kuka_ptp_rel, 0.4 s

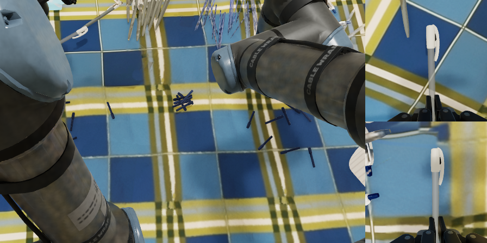R joints -66 -105 -124 -41 90 113, 479 -184 13, 0 0 -100, -100 -2 0, 8. L joints -68 -107 -114 -50 90 77, 526 313 49, -2 -1 -100, -82 -57 2, 7. Camera -16 -14 844, 40 2 -91, 1 -100 -1

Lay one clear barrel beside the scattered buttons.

R: PTP_REL {A1 -0.85, A2 6.11, A3 2.56, A4 -8.90, A5 0.00, A6 -14.38}
R: GRIP(0.3)
L: PTP_REL {A1 0.12, A2 1.52, A3 -2.03, A4 0.23, A5 -0.70, A6 -17.09}
L: GRIP(0.0)
